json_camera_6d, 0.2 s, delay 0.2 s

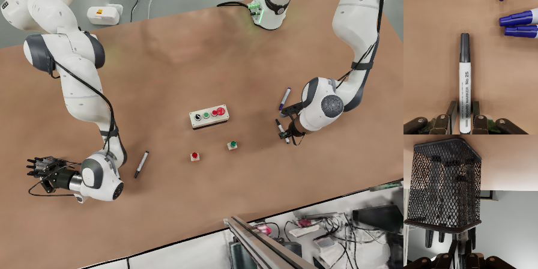R -648 154 814, -97 -15 17, -18 96 -19, 13. L 402 6 970, 0 27 96, 93 -36 10, 24. Camera 951, 0 -27 -96
{"right": {"position": [-0.648, 0.154, 0.814], "rotation": [0.140, 0.216, 0.966, -0.184, 0.965, -0.188], "gripper": 0.013}, "left": {"position": [0.402, 0.006, 0.970], "rotation": [-0.370, -0.895, 0.249, 0.929, -0.357, 0.097], "gripper": 0.024}}

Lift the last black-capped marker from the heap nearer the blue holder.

{"right": {"position": [-0.648, 0.156, 0.822], "rotation": [0.143, 0.219, 0.965, -0.184, 0.964, -0.192], "gripper": 0.025}, "left": {"position": [0.402, 0.008, 0.972], "rotation": [-0.370, -0.894, 0.254, 0.929, -0.355, 0.102], "gripper": 0.000}}
